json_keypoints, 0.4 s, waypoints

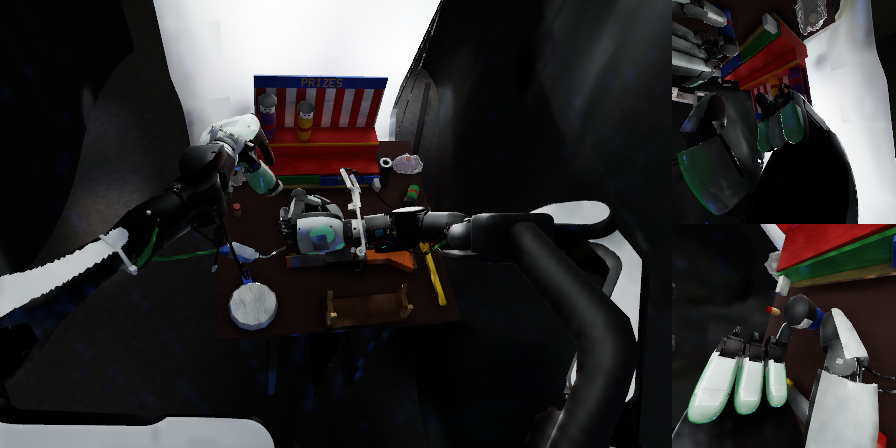R 484 51 49, 54 18 -82, 32 -95 1, 45, tips 45 107 70, 47 38 75, 21 76 6, 35 73 -11, 48 72 -25. L 471 110 175, 5 -83 -55, 100 9 -4, 43, tips 31 -104 74, 31 -35 77, 20 -73 13, 36 -71 1, 49 -73 -16. Camera -34 159 800, 52 -20 -83, -16 -98 13
{"right": {"points": [418.8, 30.3, 147.5, 473.6, 82.1, 48.7, 494.1, 20.6, 49.0], "thumb": [44.9, 106.5, 69.8], "index": [47.3, 37.6, 74.8], "middle": [21.5, 76.0, 5.6], "ring": [34.6, 73.5, -10.6], "little": [48.0, 72.5, -25.0]}, "left": {"points": [464.9, 210.1, 241.4, 502.7, 113.2, 173.7, 440.1, 107.6, 176.0], "thumb": [30.9, -104.4, 73.9], "index": [31.3, -35.2, 77.1], "middle": [19.9, -73.1, 13.4], "ring": [35.7, -71.5, 1.3], "little": [48.9, -72.8, -15.9]}}

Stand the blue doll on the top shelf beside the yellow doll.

{"right": {"points": [433.8, 36.1, 135.7, 487.4, 91.1, 36.8, 510.1, 23.8, 37.2], "thumb": [45.0, 105.7, 69.7]}, "left": {"points": [464.9, 210.1, 241.4, 506.0, 113.5, 173.6, 436.7, 107.3, 176.1], "index": [31.4, -36.0, 77.0]}}
